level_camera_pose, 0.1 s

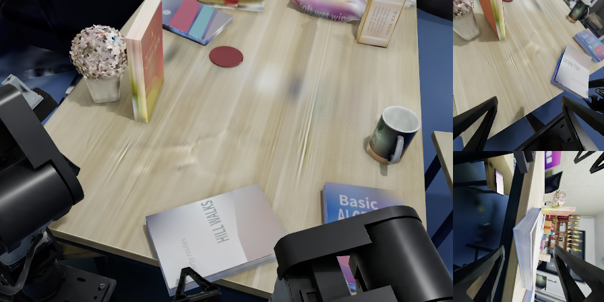R -8 666 288, -30 30 91, -10 -96 28, 78. L -238 554 459, 58 70 41, 74 -24 -63, 98. Camera 696, 6 75 66, 100 -8 0
R498666322470530591490404528078 L441639365558570541574476437098

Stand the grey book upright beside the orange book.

R498667322470530591489405528078
